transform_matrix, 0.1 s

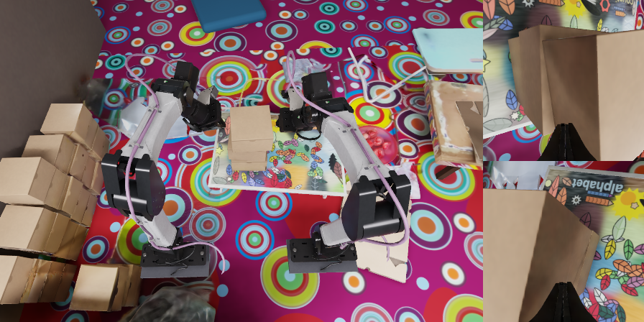R 351 -110 216, 41 46 -79, 25 -89 -39, 0. L 350 68 220, 15 -56 -82, -7 -83 55, 0. Camera -138 8 919, 46 0 -89, -3 -100 -2
right matrix: 0.876 0.245 0.415 0.351 0.031 -0.888 0.459 -0.110 0.481 -0.389 -0.786 0.216; gripper: 0.000
left matrix: 0.986 -0.069 0.152 0.350 0.028 -0.831 -0.556 0.068 0.165 0.553 -0.817 0.220; gripper: 0.000

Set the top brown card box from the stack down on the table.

right matrix: 0.862 0.256 0.437 0.353 0.029 -0.886 0.462 -0.107 0.505 -0.386 -0.772 0.218
left matrix: 0.983 -0.076 0.168 0.351 0.030 -0.833 -0.553 0.063 0.182 0.548 -0.816 0.215
